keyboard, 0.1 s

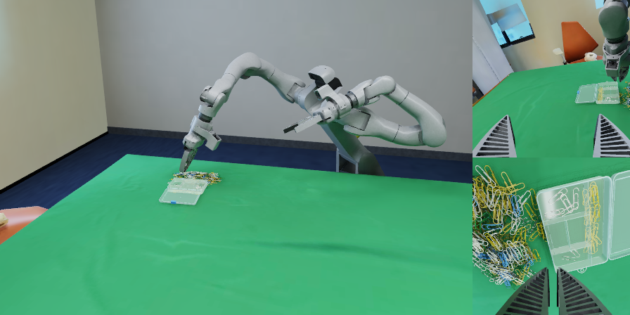R -221 685 1739, -40 91 6, -38 -10 -92, 12. L 203 465 1569, -88 36 -31, -20 31 93, 119. Camera 754, 0 34 94, 100 0 0

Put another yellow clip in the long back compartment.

R> a7 f8 w15 i1 e4 l1
